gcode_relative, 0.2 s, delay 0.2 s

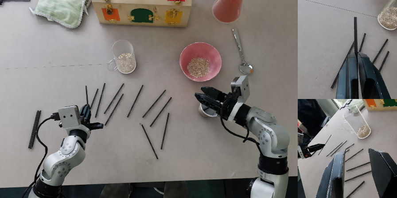R 343 -126 173, 49 84 -22, 62 -52 -59, 27. L 313 204 71, 84 -1 -54, 13 -96 23, 3. Camera 158 2 860, 23 2 -97, 4 -100 -1

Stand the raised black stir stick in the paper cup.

T1 G91 G1 X-1.2 Y24.8 Z2.2 A3.3 B4.5 C1.9 S27.9
T2 G91 G1 X-5.0 Y-22.0 Z18.3 A-1.8 B-2.7 C-6.9 S0.0
